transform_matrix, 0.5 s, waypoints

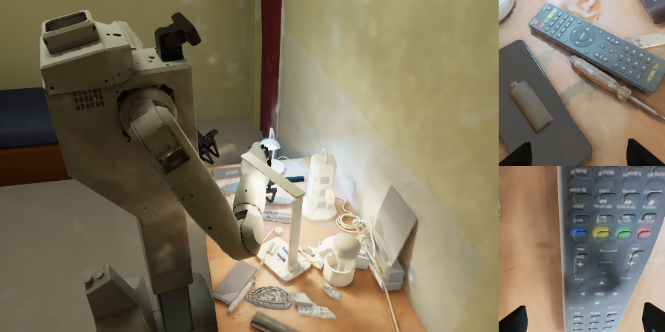R 453 51 51, 20 -6 -98, 28 96 0, 71. L 304 308 109, 50 -49 -72, -71 -71 -1, 57. Camera -140 -1201 1141, 31 77 -56, 93 -37 0
right matrix: -0.938 0.281 0.203 0.453 0.275 0.960 -0.059 0.051 -0.211 0.001 -0.977 0.051; gripper: 0.071
left matrix: 0.505 -0.705 0.498 0.304 -0.511 -0.709 -0.486 0.308 0.696 -0.010 -0.718 0.109; gripper: 0.057

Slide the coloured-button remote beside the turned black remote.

right matrix: -0.929 0.315 0.194 0.443 0.307 0.949 -0.071 0.065 -0.206 -0.006 -0.978 0.035; gripper: 0.072
left matrix: 0.505 -0.707 0.494 0.304 -0.510 -0.707 -0.490 0.309 0.696 -0.004 -0.718 0.109; gripper: 0.058
